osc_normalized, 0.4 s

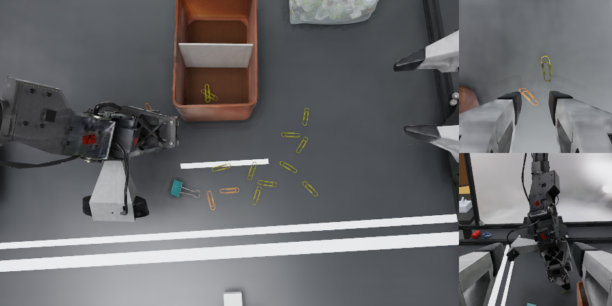R -2 -179 329, 0 100 7, 100 0 -1, 57. L 62 135 40, 31 -5 -95, 9 100 -3, 22. Camera -130 6 714, 21 -2 -98, -6 -100 1

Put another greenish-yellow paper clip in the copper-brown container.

[0.000, 0.000, 0.000, 0.000, 0.000, 0.000, -1.00, 0.002, 0.001, -0.006, -0.008, 0.000, 0.002, 0.21]
